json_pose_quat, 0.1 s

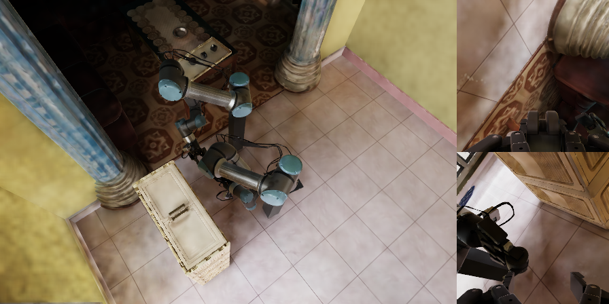R 347 -100 379, -15 74 -66, 68 -40 -61, 72. L 297 2 327, 32 -84 -43, 63 -15 76, 37. Camera 540 727 2162, -19 -41 -89, -91 42 0
{"right": {"position": [0.347, -0.100, 0.379], "rotation": [0.404, -0.833, -0.368, -0.089], "gripper": 0.072}, "left": {"position": [0.297, 0.002, 0.327], "rotation": [0.531, 0.756, 0.379, -0.053], "gripper": 0.037}}

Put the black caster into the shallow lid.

{"right": {"position": [0.311, -0.056, 0.372], "rotation": [0.431, -0.810, -0.389, -0.082]}, "left": {"rotation": [0.532, 0.755, 0.379, -0.053], "gripper": 0.000}}
